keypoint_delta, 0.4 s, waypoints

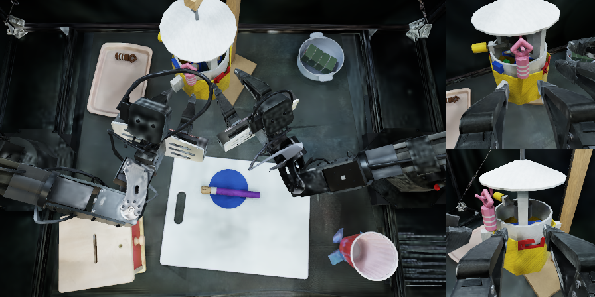R 15 456 238, -54 2 84, 84 -3 54, 40. L -70 458 208, 28 26 92, 95 2 -30, 33. Camera 721, 1 97 24, 100 -1 0

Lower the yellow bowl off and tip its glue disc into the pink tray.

R497495505496498497503499502 L441518503545494469546496494
